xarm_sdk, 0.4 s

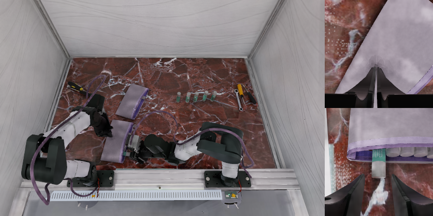R 109 130 32, 14 89 -43, 99 -15 1, 35. L 207 242 37, 22 -12 -97, 36 -91 19, 0. Camera -174 -3 941, 50 -1 -86, 0 -100 1
right.set_servo_cartesian([108.7, 130.1, 32.0, 179.0, -64.4, 82.0])
right.set_gripper_position(330)
left.set_servo_cartesian([206.7, 242.5, 37.2, 168.8, -9.1, 23.4])
left.set_gripper_position(0)

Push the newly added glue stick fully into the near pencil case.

right.set_servo_cartesian([106.0, 129.6, 33.1, 178.6, -65.0, 82.5])
right.set_gripper_position(18)
left.set_servo_cartesian([195.2, 245.3, 23.3, 170.0, -7.0, 23.6])
